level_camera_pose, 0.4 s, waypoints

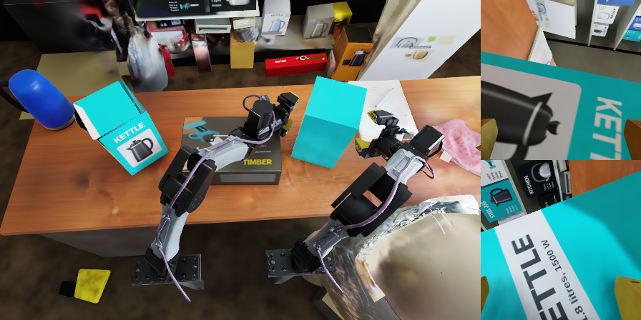R 386 771 507, -40 34 85, -15 89 -43, 89. L 163 781 584, 74 24 63, 11 -97 24, 88. Camera 966, -1 89 46, 100 1 0
R596693377460534585485589457089 L541695396574524563511403524088

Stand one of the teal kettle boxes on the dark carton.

R595692377457531585484590459088 L543693397574519564508402520089
